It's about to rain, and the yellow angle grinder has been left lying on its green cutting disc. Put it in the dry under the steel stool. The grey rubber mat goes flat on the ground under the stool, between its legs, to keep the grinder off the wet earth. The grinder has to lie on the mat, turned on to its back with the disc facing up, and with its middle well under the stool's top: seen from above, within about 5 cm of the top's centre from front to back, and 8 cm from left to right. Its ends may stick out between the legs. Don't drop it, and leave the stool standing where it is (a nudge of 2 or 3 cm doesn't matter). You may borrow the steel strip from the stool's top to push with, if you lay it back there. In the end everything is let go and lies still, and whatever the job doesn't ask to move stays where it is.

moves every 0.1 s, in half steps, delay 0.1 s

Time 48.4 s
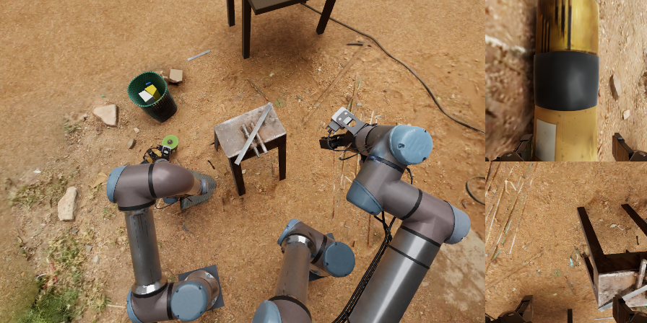C571 R568687335489588546404503473087 L375832368455574550450433555088

L524460476
L524460476
L521470479
L515478486
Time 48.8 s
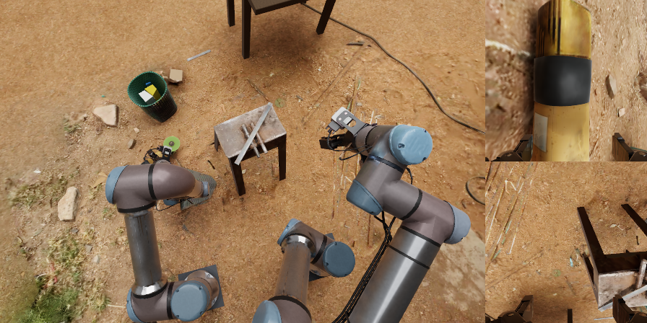C571 R568687335489588546404503473087 L378827366455574550450433555088

L509486490
L506492495
L503496497
L502498499
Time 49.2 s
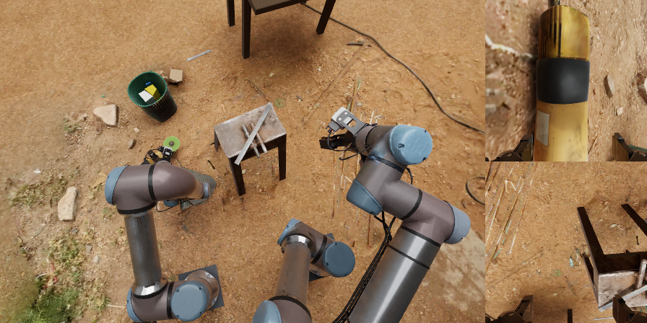C571 R568687335489588546404503473087 L379826365455574550450433555088

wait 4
L503496503498502501500
L514484509495508503500
L531464516492518506500
L552442522487530509500
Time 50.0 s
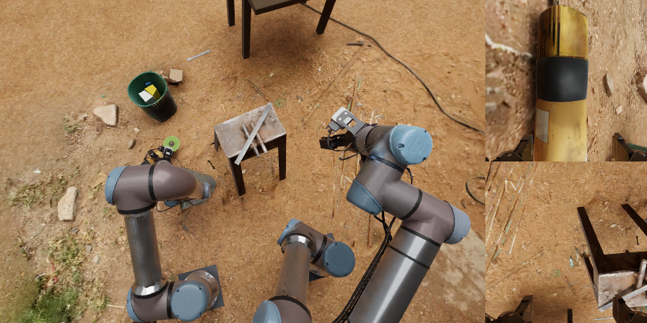C571 R568687335489588546404503473087 L380824365455574550452433556088

L575416527481542513500
L597394530478554518500
L618372530473566521500
L637356523471578527500
